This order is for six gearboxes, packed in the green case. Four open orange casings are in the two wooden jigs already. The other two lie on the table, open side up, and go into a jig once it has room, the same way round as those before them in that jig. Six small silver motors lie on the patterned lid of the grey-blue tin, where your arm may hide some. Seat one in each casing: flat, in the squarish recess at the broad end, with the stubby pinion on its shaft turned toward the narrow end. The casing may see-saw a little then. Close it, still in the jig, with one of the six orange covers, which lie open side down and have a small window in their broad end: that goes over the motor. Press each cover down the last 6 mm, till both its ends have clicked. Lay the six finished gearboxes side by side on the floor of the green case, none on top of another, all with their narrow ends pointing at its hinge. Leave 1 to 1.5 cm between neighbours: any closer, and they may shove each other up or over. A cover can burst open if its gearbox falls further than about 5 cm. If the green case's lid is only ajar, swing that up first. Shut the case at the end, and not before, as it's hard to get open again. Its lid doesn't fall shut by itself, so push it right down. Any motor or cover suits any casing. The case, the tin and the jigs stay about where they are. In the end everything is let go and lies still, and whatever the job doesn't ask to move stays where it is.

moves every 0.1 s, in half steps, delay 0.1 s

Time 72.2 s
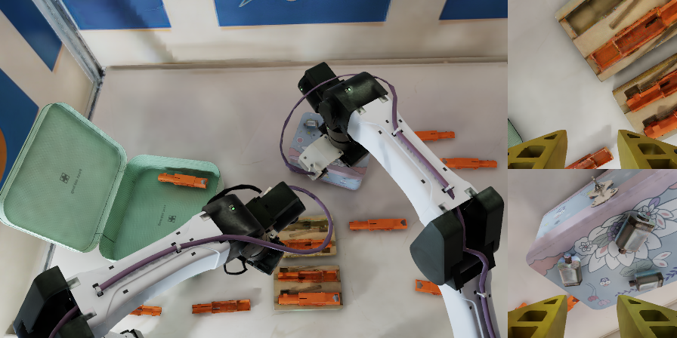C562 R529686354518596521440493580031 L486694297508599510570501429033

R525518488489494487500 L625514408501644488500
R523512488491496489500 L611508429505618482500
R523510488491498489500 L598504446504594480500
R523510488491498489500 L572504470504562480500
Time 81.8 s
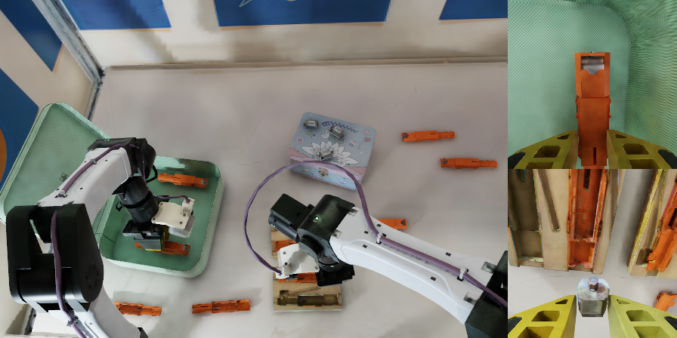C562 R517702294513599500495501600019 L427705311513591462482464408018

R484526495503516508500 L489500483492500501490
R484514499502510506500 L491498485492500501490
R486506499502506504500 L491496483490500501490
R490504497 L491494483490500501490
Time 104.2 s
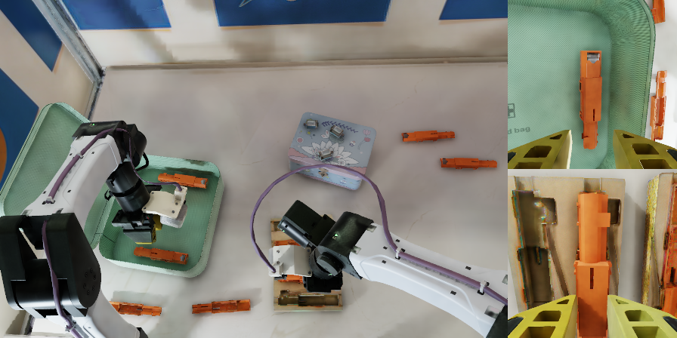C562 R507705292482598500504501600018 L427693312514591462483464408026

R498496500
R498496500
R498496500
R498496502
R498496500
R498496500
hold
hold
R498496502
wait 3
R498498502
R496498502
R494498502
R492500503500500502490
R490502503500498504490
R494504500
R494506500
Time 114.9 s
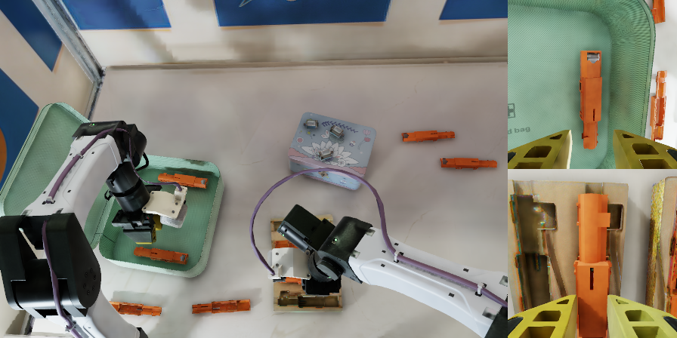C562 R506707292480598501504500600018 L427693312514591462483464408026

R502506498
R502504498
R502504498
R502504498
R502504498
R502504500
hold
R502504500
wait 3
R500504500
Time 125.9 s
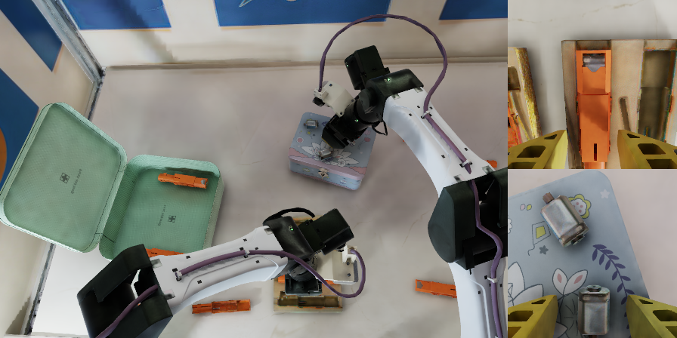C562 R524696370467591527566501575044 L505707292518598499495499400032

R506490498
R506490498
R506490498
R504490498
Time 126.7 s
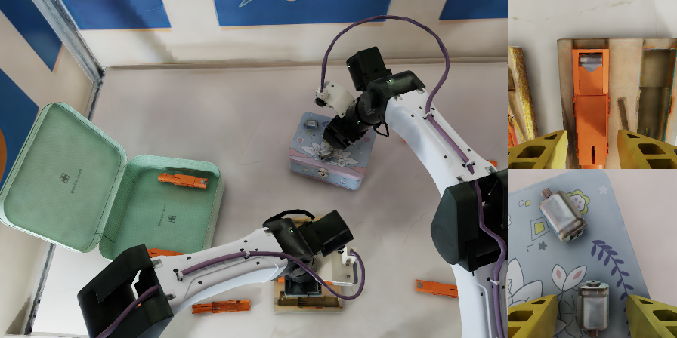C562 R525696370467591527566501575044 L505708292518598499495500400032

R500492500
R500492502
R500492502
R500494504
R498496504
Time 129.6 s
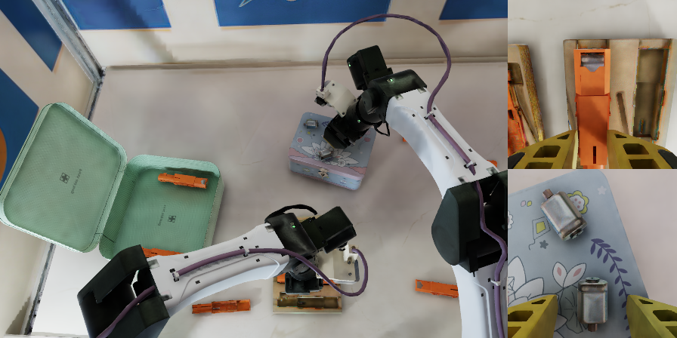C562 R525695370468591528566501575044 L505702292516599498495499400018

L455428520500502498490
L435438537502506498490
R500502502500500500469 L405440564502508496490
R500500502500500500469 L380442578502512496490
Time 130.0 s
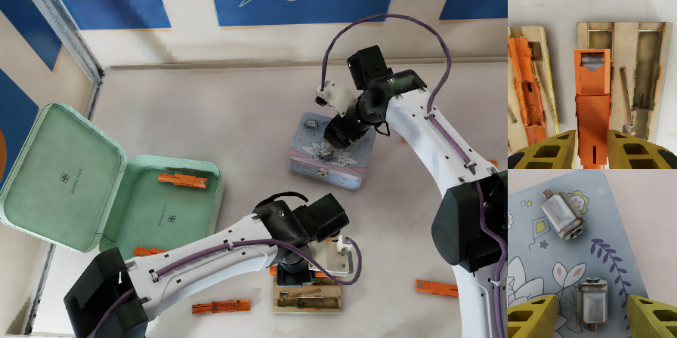C562 R525695370468591528566501575031 L498695297516599499497499400018

R500502500500500500483 L362448577500518496490
R500504500498500500495 L355452574498524498490
R500506498498500500495 L357454568498528498490
R500504498498500500495 L361454565498530496490
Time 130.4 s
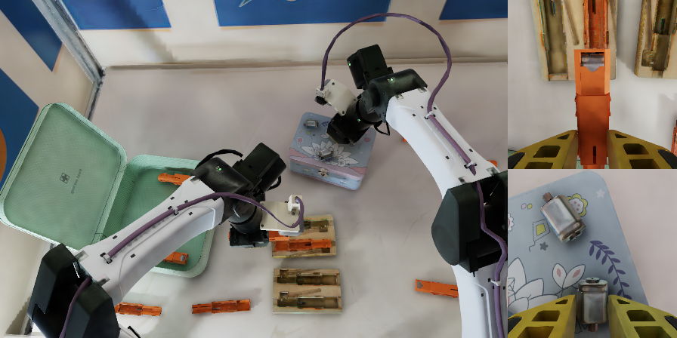C562 R525695370468590528566500575019 L475691314515599499498499400018

R500502498498500500505 L365452567500530494490
R500498498 L372450575501532492490
R500470498 L376466576500532494490
R500446496 L375488572496532496490
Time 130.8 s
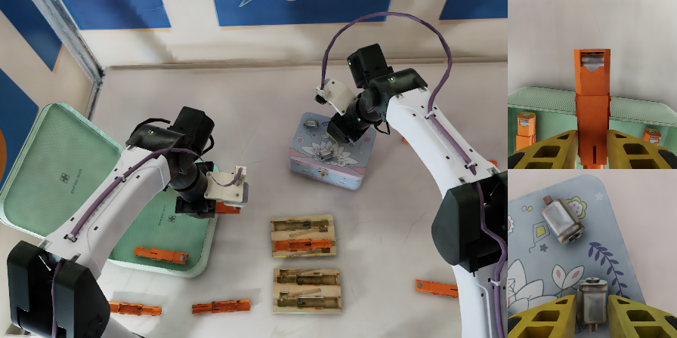C562 R525693371467590529566500575019 L451686329515599500493502400018

R497450484496498498500 L390502559494530496490
R494480470490494495500 L404502550494528495490
R482516431481486487500 L436508533495526492490
R467514408483476485500 L461518519497522492490
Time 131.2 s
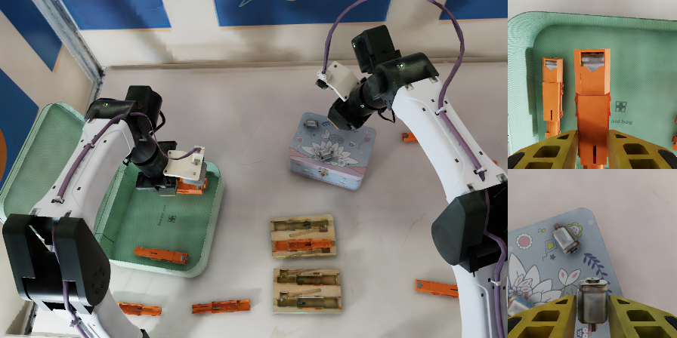C562 R525683371467589531566498575019 L433689341514599498486500401018

R442512376486462481500 L486538503495518492490
R430508355488454481500 L500554504497512492490
R428520349492450481500 L502562504500508494490
R432542351492448481500 L503562508500506494490
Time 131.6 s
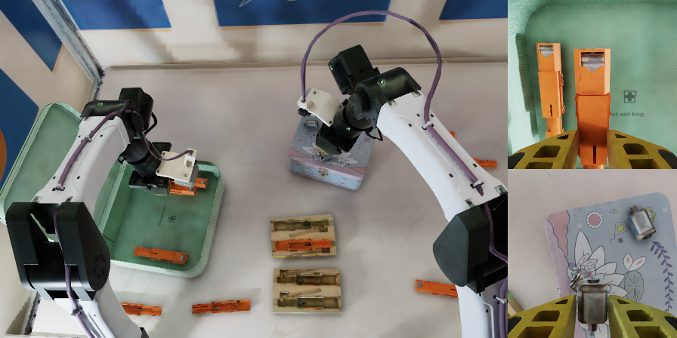C562 R514683351469593520549498587019 L431696340515599494481497402018

R434564359492448481500 L503542514504506494490
R433576369495450482500 L503528518504504494490
R434578375497450486500 L505520514504504494490
R434574377497450488500 L505518512502504494490
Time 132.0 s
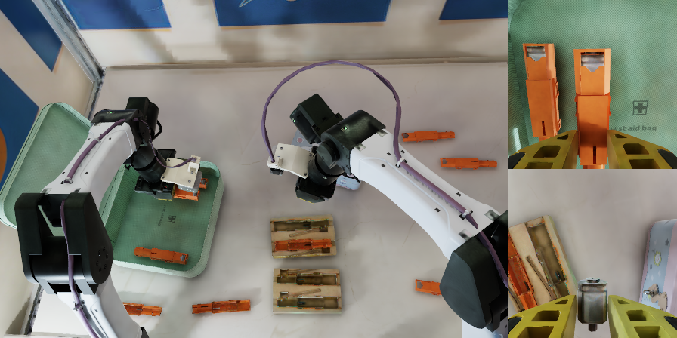C562 R503692327474596507524500597019 L431702342515599495480498402018

R443560394499456492500 L505520508500504494490
R453552410500462496500 L504520506498504494490
R471550440500474496500 L504518504498504494490
R487550463500484498500 L504514502498504494490
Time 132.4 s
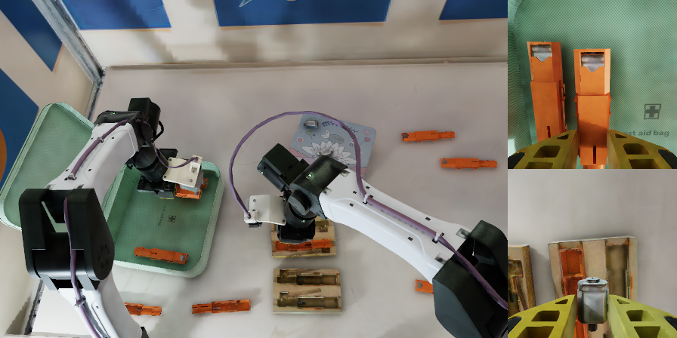C562 R494700312476597500504501600019 L431705344515599496480499402018

R497546482500490498500 L504510502500504494490
R503546488498494496500 L506510500498504494490
R503536490498494496500 L506508498498504494490
R505532488498496496500 L506508496498504494490
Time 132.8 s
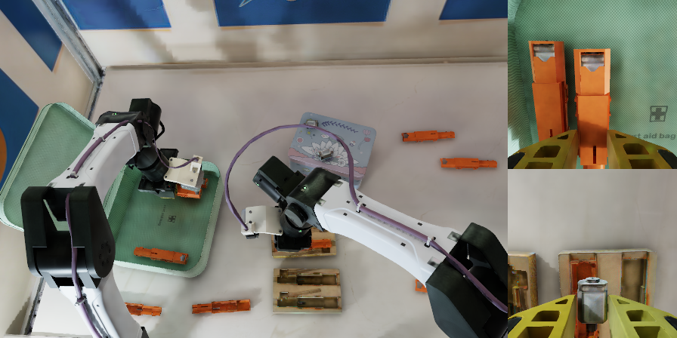C562 R492703312474597501502499600019 L431705344515599496480499402018

R509534483496496494500 L504506496498504494490
R511532481493496493500 L504506498498504494490
R509528483496496494500 L504504498498504494490
R509526483496496494500 L506504498498504494490
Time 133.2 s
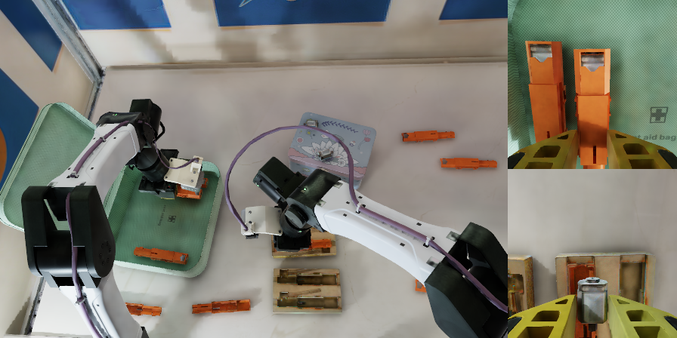C562 R492704311474596501501499600019 L432706344515599496480499402018

R507524485496496494500 L504502498498504494490
R503516490496496494500
R502512494
R504512496
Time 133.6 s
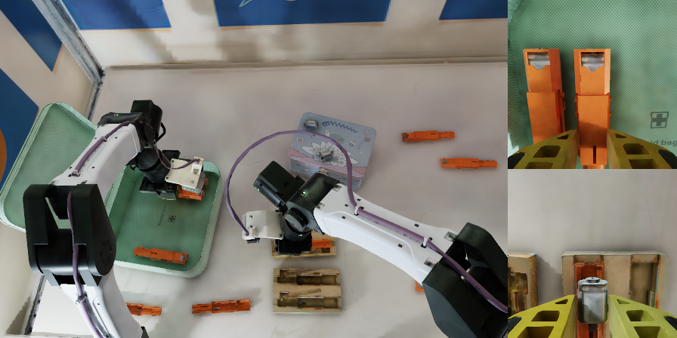C562 R493706310475597500500500600019 L433707344517598495478499402018

R504510498 L496496498
R504510498 L496496498
R502510500 L498498498
R502508500
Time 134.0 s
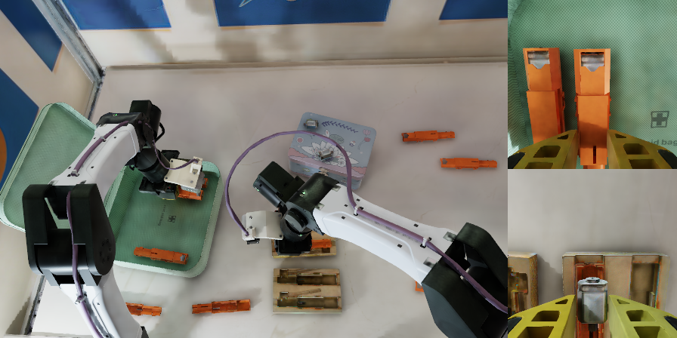C562 R493706310475597500499500600019 L432707344518598495478499402018

R500504500
hold
R500496502
R500496502
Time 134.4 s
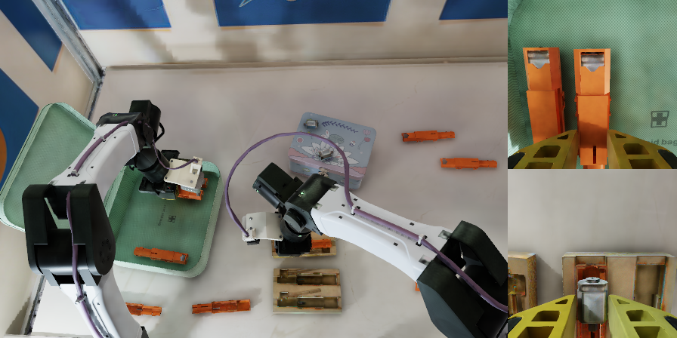C562 R493707310476597499499501600019 L432707344518598495478499402018

R500496502
hold
hold
hold
hold
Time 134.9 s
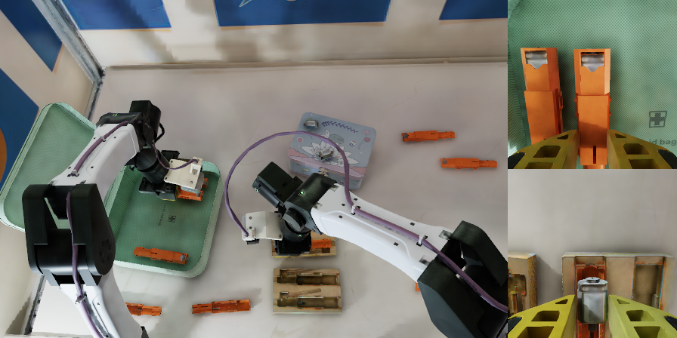C562 R493707310476597499499501600019 L432706343518598494478498402018

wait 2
R498502500 L500498502502500500514
L500498502502500500506
R496506498
R494508498
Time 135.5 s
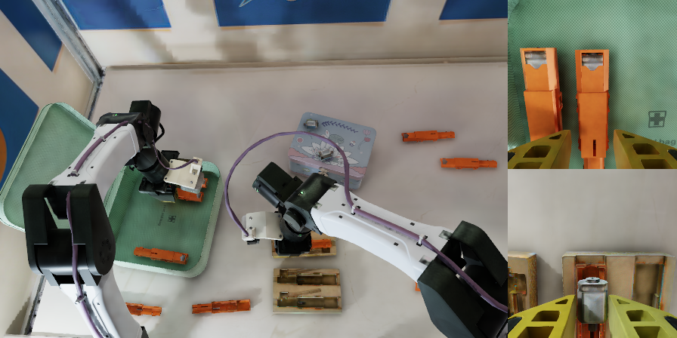C562 R493707310476597499499501600019 L432706343518598494478498402024

R494508498 L500490500500500500500
R494506498 L500484498
R494504498 L500458496498500500500
R494502498 L499438492
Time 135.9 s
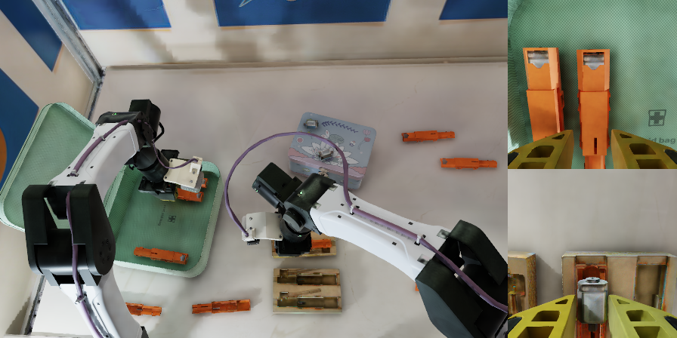C562 R493708310477597499499501600019 L432705344518598494478498402024

R494502498 L501424488496500500517
R496502500 L502422480496500500517
R498504500 L510434455496496502510
R498506500 L521444434498494504500
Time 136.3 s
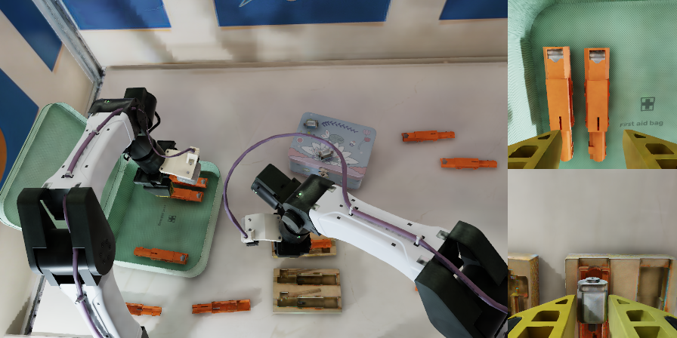C562 R493708309477597498498501600019 L432697344517598493478497402040

R498508500 L536446399501490508500
R498510500 L552450367499486512500
R500510498 L562458347499482516500
R500510498 L559462341502478520500
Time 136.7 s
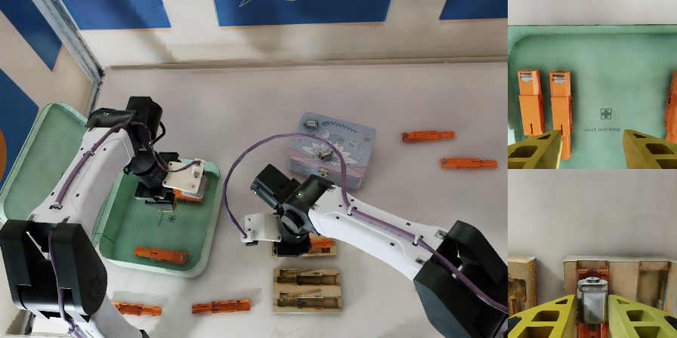C562 R492708309476597499498501600019 L441688327516599494481497402040

R500510498 L553478339502474520500
R500510498 L549490340502470522500
R500510496 L542510348502468522500
R500508496 L539526356504466522500
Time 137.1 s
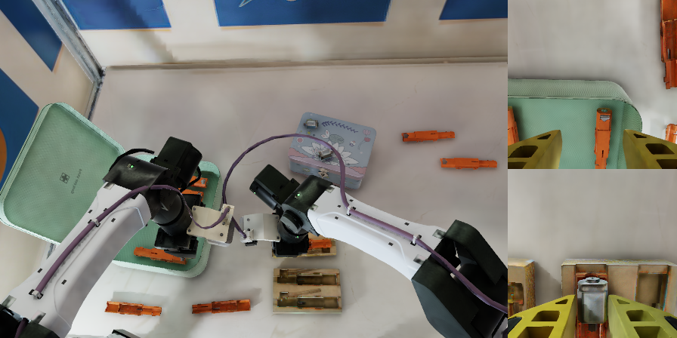C562 R492709310476597499498501600019 L453684300509599495485497401040

R500508498 L527554383506464520500
R500508498 L519576410507464517500
R500508498 L512584451511468511500
R502508498 L515582481516474503500
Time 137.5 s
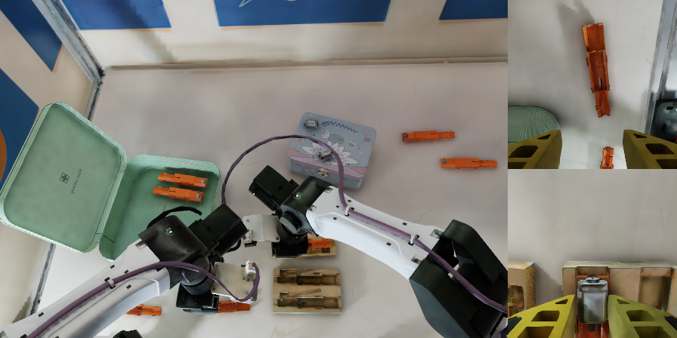C562 R491709309476597499498501600019 L457694279498600491494491401040

R502508498 L517564507520480496500
R502510498 L517552517520486494500
R502510498 L516532523517490493500
R502510498 L512522521516494495500
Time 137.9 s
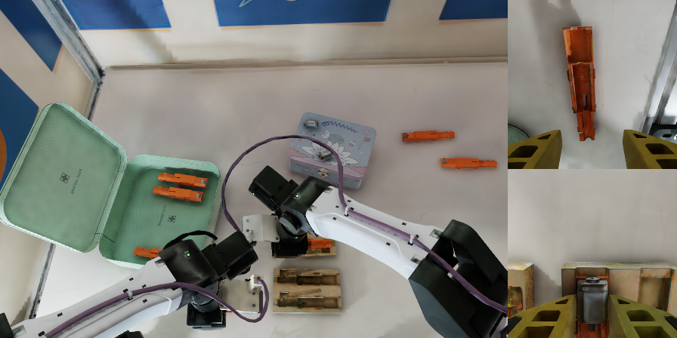C562 R491709310476597499498501600019 L458702278499600494501494400040

R504508498 L507516517514496497500
R502508498 L503514516512498499500
R504508498 L501514512510498501500
R502506498 L501514512510498501500
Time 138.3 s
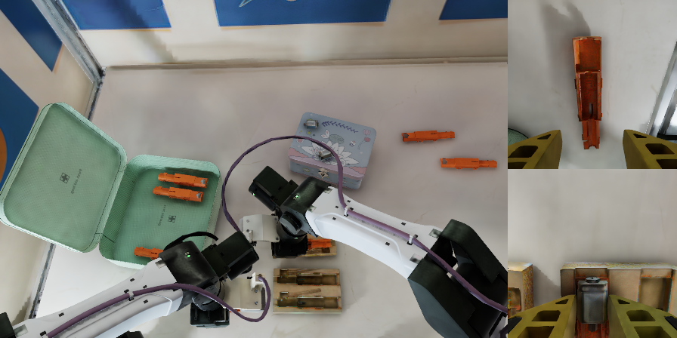C562 R491710310476597499499501600019 L459703279500600496502496400040

R502504498 L501510510508500501500
L501506508
L500502506
hold
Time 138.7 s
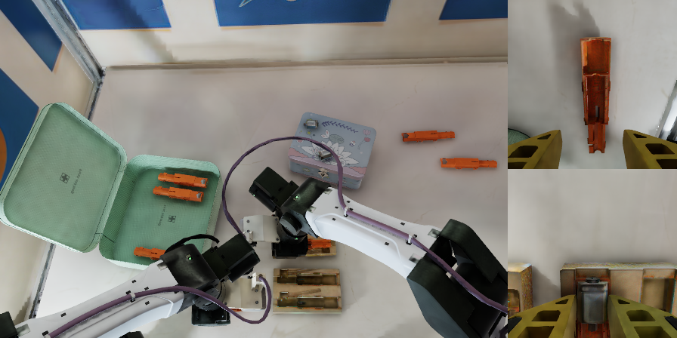C562 R492710309477597499499501600019 L459704280500600499503499400040

hold
hold
hold
R502500498500500500514
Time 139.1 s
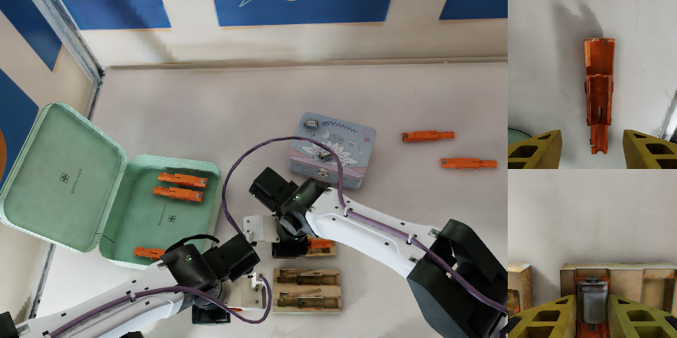C562 R492710309477597499499501600019 L459704280500600500503500400040

R502500498500500500513
R502500498500500500509
R500496500
hold
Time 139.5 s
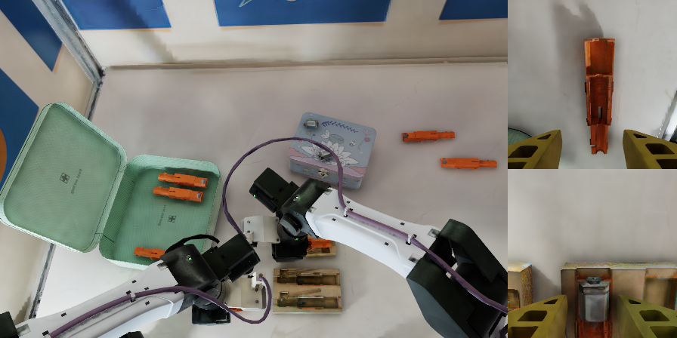C562 R492711309477597499499501600031 L459704280500600500503500400040

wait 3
R502488498
R504480496498500500500
R504454496
R504430496498500498500
R506410496500500500506 L500502498
R504398498500502502506 L500506498
R527420488 L500516496
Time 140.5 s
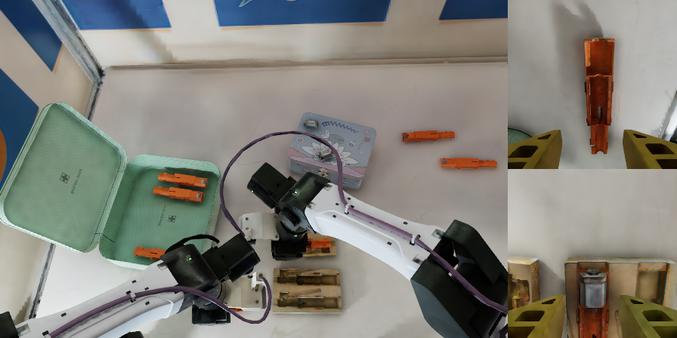C562 R492705309478598497499502600036 L459704280499600499502499400040

R547436482502504502500 L500526494500498500500
R584452471502506502500 L504528498
R617468462502508500500 L510526501504496494500
R642476467504510502500 L515522507505496494500
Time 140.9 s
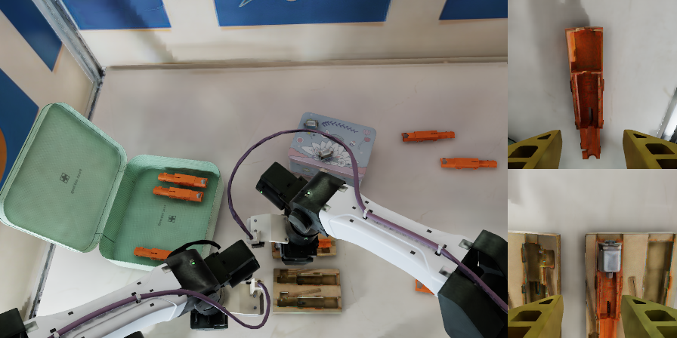C562 R503701303481598496502505600037 L457708278497600498502498400040

R644476470506510505500 L515522509505496494500
R642478472511508507500 L515520511505496494500
R640480471511506507500 L515520511504496494500
R640486467511504507500 L513512511504496494500
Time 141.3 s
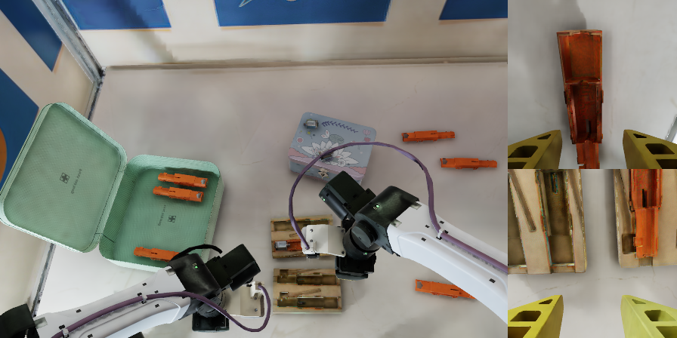C562 R528701296482598498513505599037 L457712278497600498502498400040

R642490465508502505500 L513506511504496494500
R641492461506500505500 L513500511504496494500
R639494453504498504500 L511500509504496494500
R628496448500494502500 L509500507504496496500
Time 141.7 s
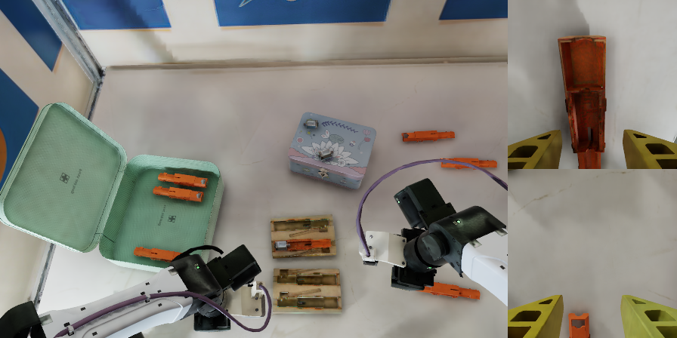C562 R556702292481598505524500597037 L458713278498600498502498400040

R614496445498490502500 L509500507504496496500
R582500451498486504500 L507500507
R555504457498484504500 L504500506
R521510466498482506500 L502500504
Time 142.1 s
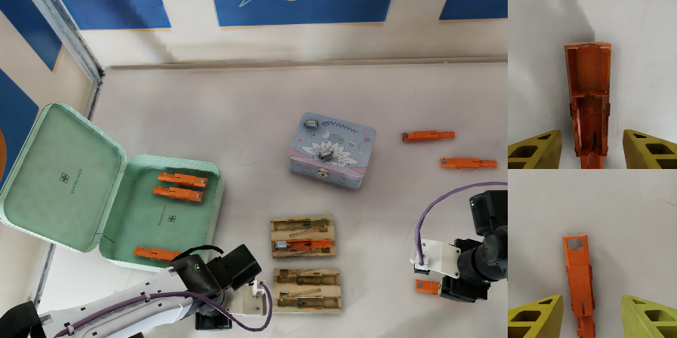C562 R571703287483598505527500596037 L459713279499600499503500400040

R504514476498484506500
R497508482500488506500
R495500492502492506500
R496494498504494506500
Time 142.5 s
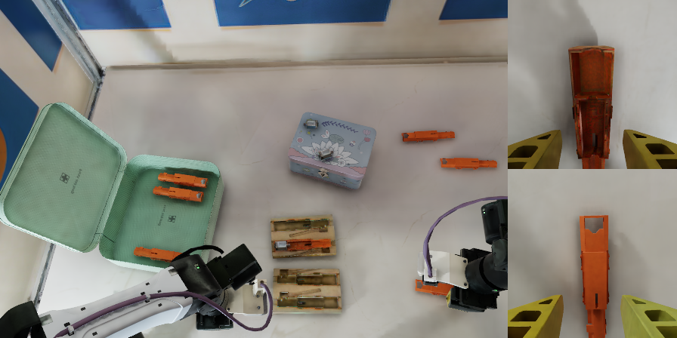C562 R572706284482598502522502598037 L459713279500600500503500400040

R494492500504496506500
R494492498504496506500
R494492498504496506500
R496492498504496504500
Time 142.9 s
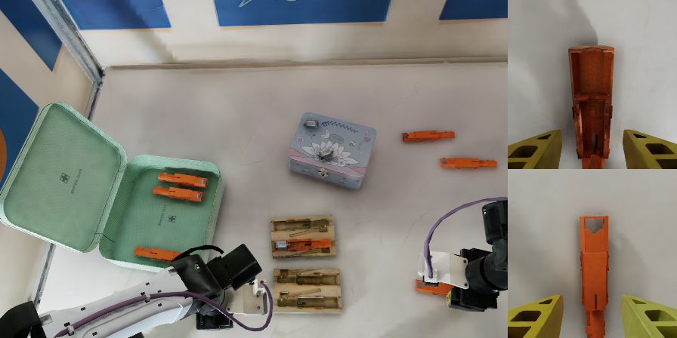C562 R572706285481598502521502598037 L459713279500600500503500400040

R496494498
R498496496
R498500494
R500500494
